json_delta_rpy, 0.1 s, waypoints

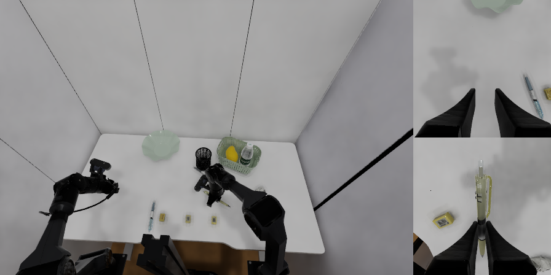R 282 -111 68, -6 -8 -99, 90 -43 -2, 9. L 265 329 190, 45 -12 -89, -26 -97 0, 24. Camera -83 -67 965, 63 2 -78, 5 -100 2

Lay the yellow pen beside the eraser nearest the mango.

{"right": {"position": {"x": -14.0, "y": 14.0, "z": 0.3}, "rotation": {"roll": -1.1, "pitch": -2.8, "yaw": 29.6}, "grip": 0.03}, "left": {"position": {"x": 0.4, "y": 0.4, "z": 0.7}, "rotation": {"roll": 0.2, "pitch": 0.0, "yaw": -0.5}, "grip": 0.25}}
